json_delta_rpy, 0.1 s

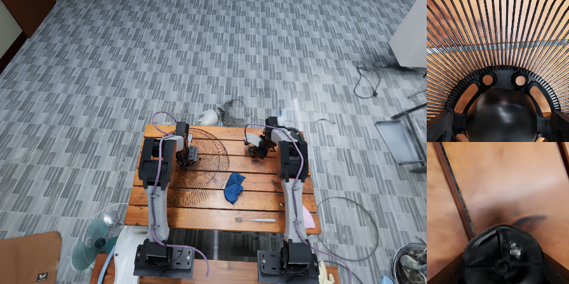R 525 -140 16, 12 37 -92, 94 -34 -1, 52. L 452 199 76, 26 -1 -97, -6 -100 0, 73. Camera -92 31 1112, 52 3 -85, 5 -100 -1

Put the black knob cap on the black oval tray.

{"right": {"position": {"x": -0.8, "y": -0.3, "z": 4.8}, "grip": 0.14}, "left": {"position": {"x": 0.0, "y": -0.1, "z": 3.5}, "grip": 0.83}}
